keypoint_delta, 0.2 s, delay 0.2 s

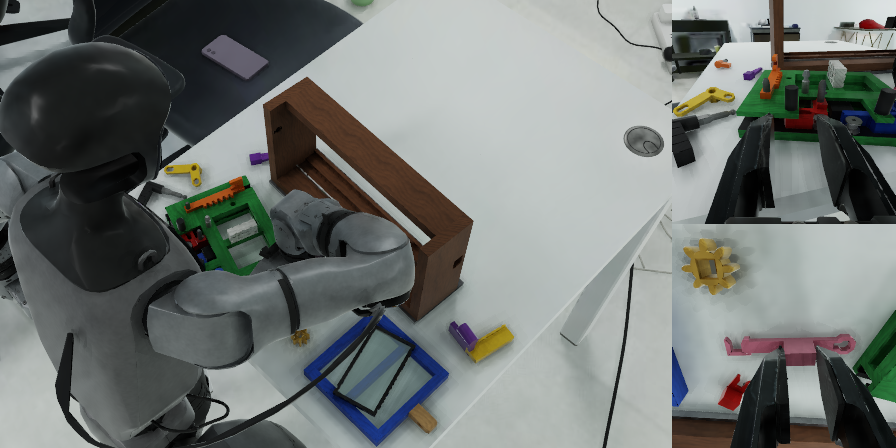R -48 1033 570, 0 100 0, -74 0 67, 19. L -261 1017 641, 84 -2 54, 54 0 -84, 28. Camera 1054, 0 84 55, 100 0 0

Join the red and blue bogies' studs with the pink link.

R497464500487499512515499486 L500500500503500496498500504
